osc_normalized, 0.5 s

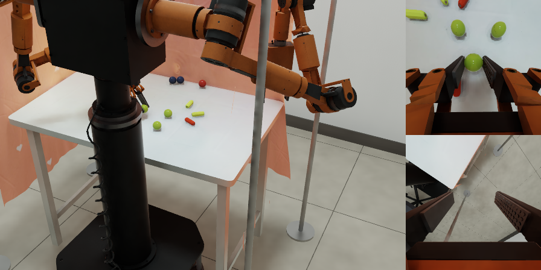R 282 -413 270, -1 0 -100, 65 -76 -1, 72. L 367 156 44, 4 -52 -85, -99 -11 3, 34. Camera -1054 -867 1056, 74 39 -55, 47 -88 0

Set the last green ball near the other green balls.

[0.000, 0.000, 0.000, 0.000, 0.000, 0.000, -0.99, -0.149, 0.014, -0.002, -0.049, -0.047, -0.157, 0.22]
